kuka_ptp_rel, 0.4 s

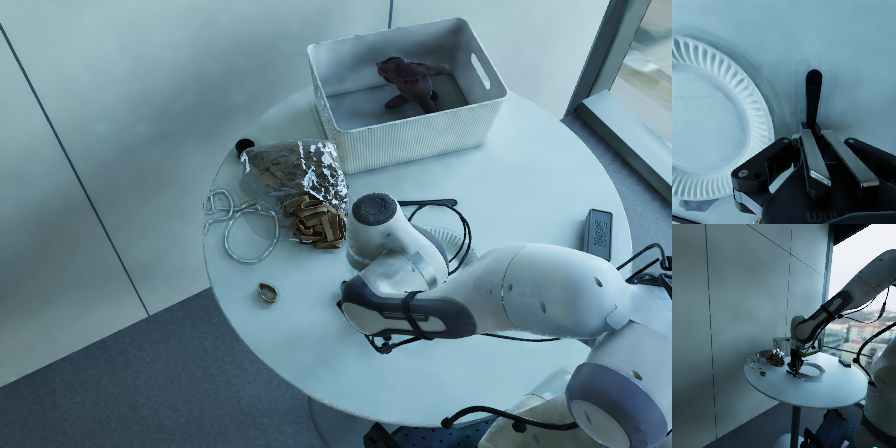R joints 5 -22 6 -156 1 134 10, 371 72 24, 0 0 -100, 0 100 0, 10. Camera -97 450 1206, 47 -31 -83, -55 -84 0

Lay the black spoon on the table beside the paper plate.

PTP_REL {A1 -0.09, A2 -0.01, A3 0.17, A4 -0.04, A5 -0.04, A6 0.05, A7 0.16}
GRIP(3.4)
